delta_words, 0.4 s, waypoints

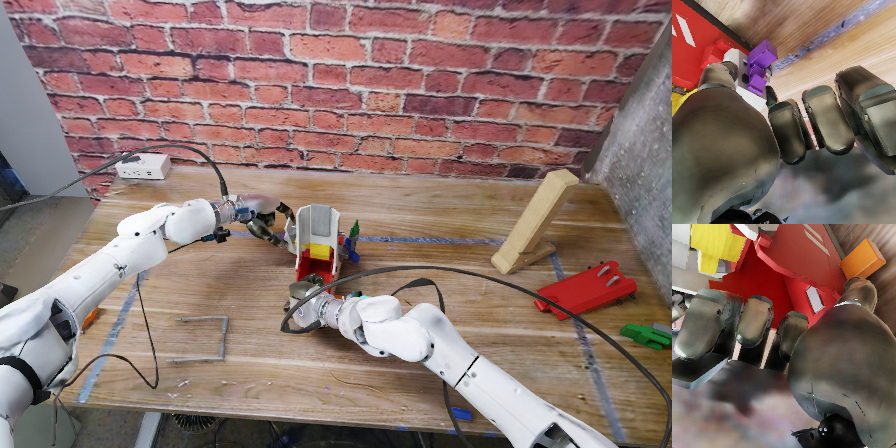R -45 837 540, 13 70 70, 98 0 -18, 74, tips -9 -120 249, -8 -210 250, 12 -136 156, 36 -137 150, 50 -146 133. L -116 780 676, 42 90 -10, 19 2 98, 33, tips -42 149 229, -41 195 227, -16 150 130, 6 152 125, 21 163 111. Camera 880, 0 74 68, 100 0 0

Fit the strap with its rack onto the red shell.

R open 8t499503500i500499500m500500500r500500500 L down 1 tipnear 1 tipright 1 open 9t499498501i500500500m500500500r500500500
